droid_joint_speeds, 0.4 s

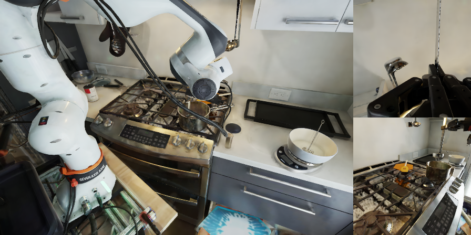R joints -32 -6 4 -140 106 116 -121, 591 -95 375, 84 52 -15, -48 84 25, 3. Camera -65 -522 661, 57 56 -60, 68 -73 -3

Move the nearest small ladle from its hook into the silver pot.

[-0.04, 0.46, -0.08, -0.03, 0.09, -0.23, -0.50, 1.00]
